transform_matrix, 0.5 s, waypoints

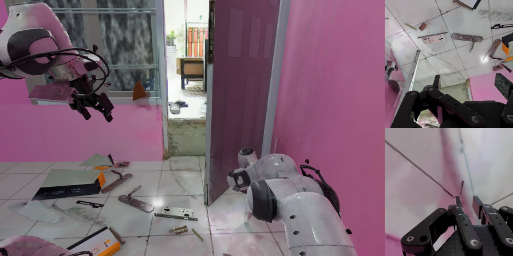R 813 -136 71, 32 -13 -94, 36 93 -1, 25. L 321 385 610, 44 0 -90, -1 100 0, 88. Camera -187 -122 798, 90 31 -32, 32 -95 0
right matrix: -0.878 0.359 0.316 0.813 0.335 0.933 -0.130 -0.136 -0.342 -0.008 -0.940 0.071; gripper: 0.025
left matrix: -0.899 -0.011 0.437 0.321 -0.012 1.000 0.001 0.385 -0.437 -0.004 -0.899 0.610; gripper: 0.088

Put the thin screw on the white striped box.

right matrix: -0.878 0.360 0.315 0.833 0.336 0.933 -0.129 -0.144 -0.340 -0.008 -0.940 0.012
